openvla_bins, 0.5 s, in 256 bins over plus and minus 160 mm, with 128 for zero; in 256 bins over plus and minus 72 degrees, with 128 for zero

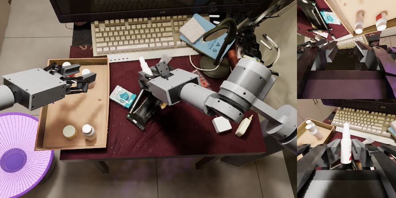R -1 -77 738, -40 -29 87, 88 -40 28, 27. L -178 -71 678, 46 -29 84, -84 -44 31, 44. Camera 756, 4 -40 -92

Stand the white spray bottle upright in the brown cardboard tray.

117 133 115 145 118 120 71 140 127 116 111 129 137 150
